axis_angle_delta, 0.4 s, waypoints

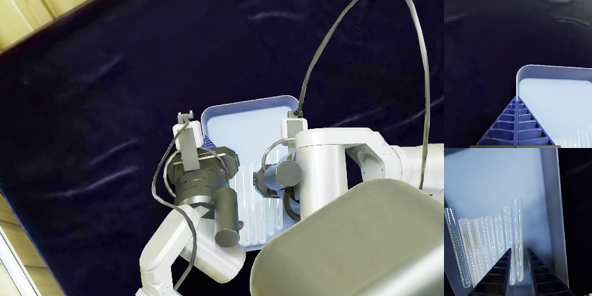R 229 -124 40, 19 0 -98, -55 -83 -11, 26. L 379 -54 39, 64 -40 -66, -40 -90 16, 2. Camera 143 60 1120, 18 -12 -98, -54 -84 0

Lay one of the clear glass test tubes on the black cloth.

right position: -0.4 -0.4 -1.9; rotation: -0.94 0.14 -0.31 0.3; gripper: 2.5
left gripper: 0.0
